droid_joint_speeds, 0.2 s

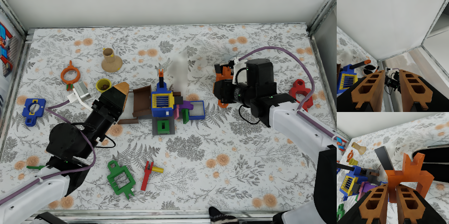R joints 12 96 57 -5 -19 14, 424 -160 115, 59 46 -66, 24 -89 -39, 12. L joints -28 74 24 59 10 -73, 335 107 270, 80 -57 17, -31 -15 94, 24. Camera 5 -2 845, 42 0 -91, -1 -100 -1

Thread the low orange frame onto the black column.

[0.02, 0.05, 0.02, 0.13, -0.07, -0.16, 1.00, 0.00, 0.00, 0.00, 0.00, 0.00, 0.00, 0.73]
